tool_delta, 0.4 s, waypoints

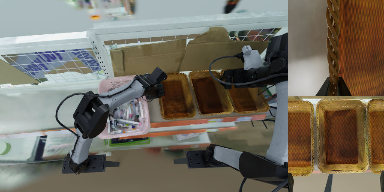R 347 485 302, -4 89 45, 100 1 8, 97. L 70 730 362, 36 90 24, 92 -38 6, 9. Camera 790, -2 90 44, 100 2 0

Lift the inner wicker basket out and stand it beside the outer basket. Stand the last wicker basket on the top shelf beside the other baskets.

R500500500500500500501 L504500499501502499491
